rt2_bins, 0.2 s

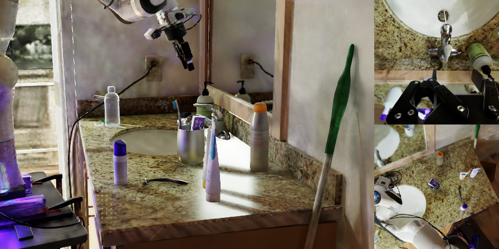R 684 124 255, 34 -10 -93, 23 97 -2, 67. Camera -118 -1457 450, 44 87 -22, 89 -45 0

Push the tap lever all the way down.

0 128 128 127 128 128 128 1
